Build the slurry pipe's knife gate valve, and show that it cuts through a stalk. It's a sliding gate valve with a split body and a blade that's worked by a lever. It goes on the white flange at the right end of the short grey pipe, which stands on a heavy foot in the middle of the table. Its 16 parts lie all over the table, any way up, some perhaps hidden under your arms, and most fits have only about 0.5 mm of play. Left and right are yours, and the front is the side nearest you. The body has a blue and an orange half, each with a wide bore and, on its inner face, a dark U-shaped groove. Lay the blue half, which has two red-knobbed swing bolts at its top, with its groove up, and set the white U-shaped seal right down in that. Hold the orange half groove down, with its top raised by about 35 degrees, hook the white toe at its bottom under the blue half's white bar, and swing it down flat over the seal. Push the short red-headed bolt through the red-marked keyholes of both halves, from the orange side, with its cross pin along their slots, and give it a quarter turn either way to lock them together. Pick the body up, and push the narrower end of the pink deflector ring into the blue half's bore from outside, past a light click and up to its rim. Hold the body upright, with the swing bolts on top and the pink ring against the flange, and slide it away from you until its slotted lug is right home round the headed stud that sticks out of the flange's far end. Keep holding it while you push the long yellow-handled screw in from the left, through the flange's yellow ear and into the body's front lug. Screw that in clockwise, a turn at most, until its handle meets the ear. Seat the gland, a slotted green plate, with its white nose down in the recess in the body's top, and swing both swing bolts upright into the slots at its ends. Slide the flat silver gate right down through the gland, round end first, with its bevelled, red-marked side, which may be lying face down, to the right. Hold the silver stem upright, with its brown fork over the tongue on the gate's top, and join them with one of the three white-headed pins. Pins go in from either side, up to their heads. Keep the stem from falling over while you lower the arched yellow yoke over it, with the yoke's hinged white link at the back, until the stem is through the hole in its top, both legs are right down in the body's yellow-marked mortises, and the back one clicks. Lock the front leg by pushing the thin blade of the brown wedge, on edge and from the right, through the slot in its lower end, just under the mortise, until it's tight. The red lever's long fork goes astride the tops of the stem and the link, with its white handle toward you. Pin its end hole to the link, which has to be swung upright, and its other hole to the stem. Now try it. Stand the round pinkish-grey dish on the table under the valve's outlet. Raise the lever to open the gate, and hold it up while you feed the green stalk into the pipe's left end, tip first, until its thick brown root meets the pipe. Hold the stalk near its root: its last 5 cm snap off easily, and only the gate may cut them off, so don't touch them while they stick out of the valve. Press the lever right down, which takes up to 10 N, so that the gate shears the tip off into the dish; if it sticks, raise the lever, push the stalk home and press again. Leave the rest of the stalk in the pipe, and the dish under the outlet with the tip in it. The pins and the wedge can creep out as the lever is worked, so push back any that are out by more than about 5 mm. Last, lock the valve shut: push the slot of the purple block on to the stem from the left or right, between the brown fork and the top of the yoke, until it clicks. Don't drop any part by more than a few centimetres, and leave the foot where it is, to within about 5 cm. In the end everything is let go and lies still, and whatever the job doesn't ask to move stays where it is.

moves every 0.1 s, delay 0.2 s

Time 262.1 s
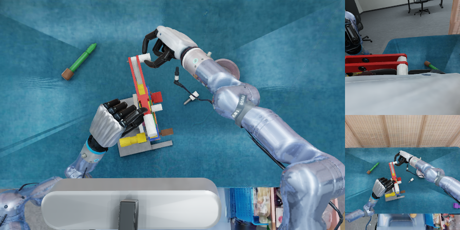C580 R484706324412538473479519596018e560634250 L486701288595513528508402517018e407705230

R502501499500499499523
R502500501500500499513
R503500501
R503500502
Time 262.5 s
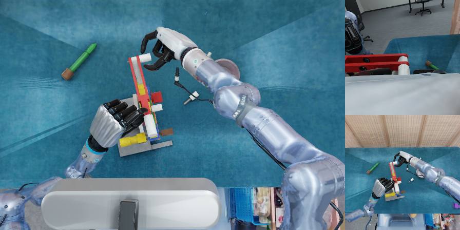C580 R484706323412538472478519596036e560634250 L487701288595513527508402517018e407705230

R503500502
R502500501
hold
hold
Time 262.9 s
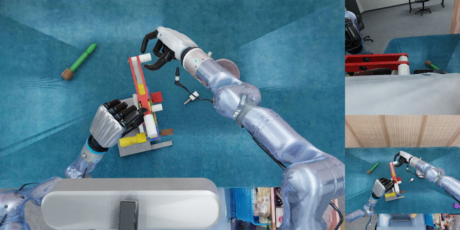C580 R485706323412539472479519596036e560634250 L486701288595513527508402517018e407705230

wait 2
R503499501 L500501500501500500490
R505498502
R507496503 L500501499502501500490
R506496502
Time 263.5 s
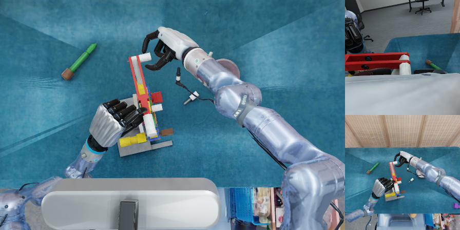C580 R486706323412539472479520596036e560634250 L486701288595513528508402517018e407705230

R506496502 L500502499
R506496502 L500501499502500500490
R506496503 L501502499
R506496503
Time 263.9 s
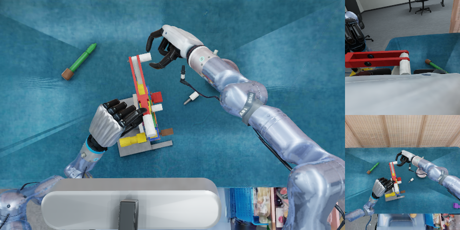C580 R488705324412539472479520596036e562634249 L486702288595513527509402515018e408705230

R506497502 L500501499501501500490
R507496502 L500502499502501500490
R507496502 L500502499
R506496503 L501501499502501500490
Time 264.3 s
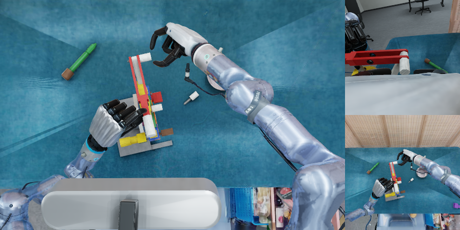C580 R491704325412539472479520596036e564634249 L486702288595512527509401514018e409706230

R503498502 L500503499503501501490
R501499501 L500504499503501501490
L500502499
hold
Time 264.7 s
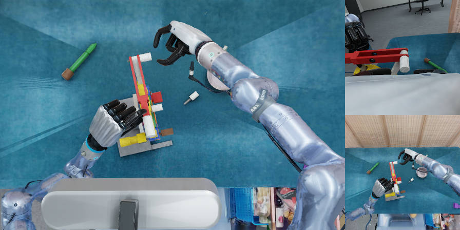C580 R493703325412539473479519596037e565634248 L486703288596512527510401511018e411707231

hold
hold
hold
hold
R505507501502497497500 L500500500501500500530
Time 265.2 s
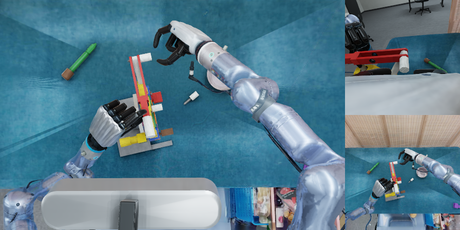C580 R493703325412539473479519596037e566635248 L486703288596512527510401510018e411707231

R510515502503495494500 L500500500501500500530
R520534501505491488500 L500500500500500500519
R526548500508486483500 L501501500499500500506
R525556497509486481500
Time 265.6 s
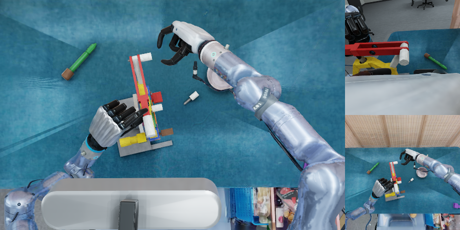C580 R496707326417547469474517595037e567638249 L486703288596511527509401509035e412707231

R520557495509486482500 L499502500
R516558490509486482500 L491501498
R515560489509486482500 L483499496
R515560489509485480500 L479496494
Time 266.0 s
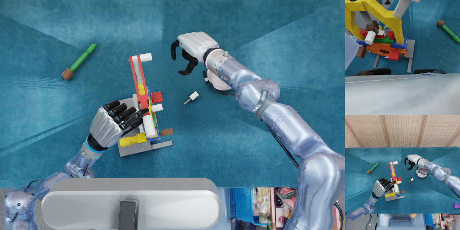C580 R507729325442572463458513590037e570648252 L485703288596512527509401510036e411707231

R516561488508486480500 L479497493
R518560491508486479500 L483491498500501503500
R519560493508485478500 L487485503500502506500
R517553496507487481500 L489471504499506515505
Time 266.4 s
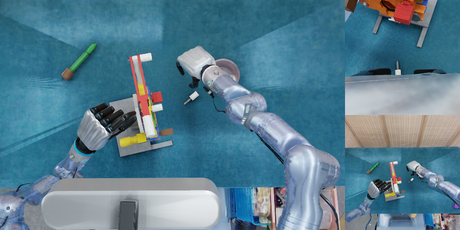C580 R514753322473590465444515582037e567658255 L478702286596512526510401510036e405703229

R514545497506489484500 L490461503497509522505
R509530499505493489500 L499476498493506528505
R505519499503495493500 L511498492490501531500
R503508501502498496500 L514513489490501528505
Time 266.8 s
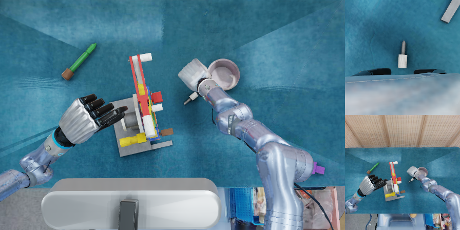C580 R520773320501596472436523573037e559667257 L474690287592534518533406511038e391681231

R501503500 L511515491491501523505
L510514494494501516500
R499501498 L510511494496501510500
R499501498 L506507497498500505500
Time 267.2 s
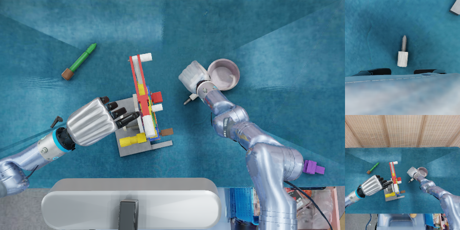C580 R522776321507596475435524572037e555669257 L479694283575566510563425521040e385656229

R499501498 L502502498
hold
hold
hold
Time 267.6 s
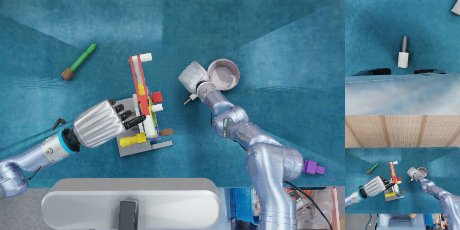C580 R522776320507596474435524572037e555669257 L480696282570571508568430523040e386653229

hold
L505504500
L509508501
L508506500
L506505500499501499500
L507506501
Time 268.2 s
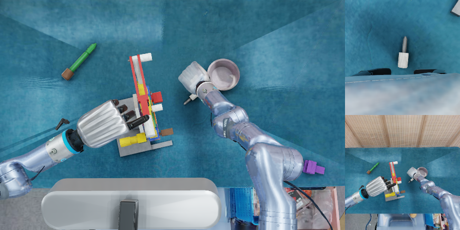C580 R522776320507596474435524572037e555669257 L482698282570571508568431523040e386654230

L508506500
L505503500
L504503500
L505504500
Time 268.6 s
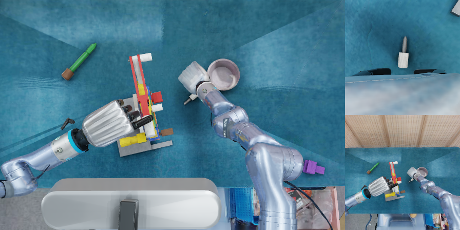C580 R522776320507596474435524572037e555669257 L485700282570571507568430523040e387657232

L506505500
L506505501499500499500
L504503501499500499460
L502501500499500500460
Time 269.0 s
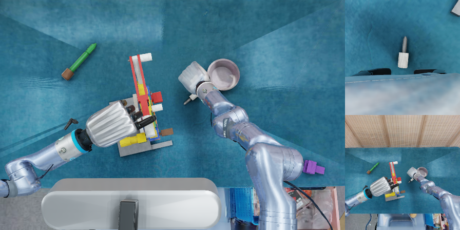C580 R522776320507596474435524572037e555669257 L486702283570571507568430523040e387659233

L501500500500500500482
L500500500500500500484
L500500500500500500484
L500500500500500500484
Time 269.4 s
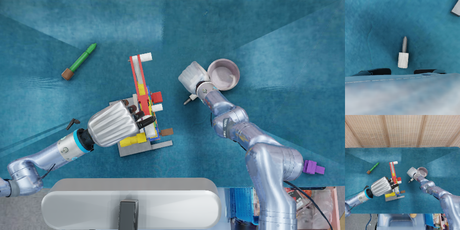C580 R522776320507596474435524572037e555669257 L487702283571571507567430524021e388660233

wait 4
R500506499
R500512497
R501509498
R501506499500501501500
R502506500
R501508499
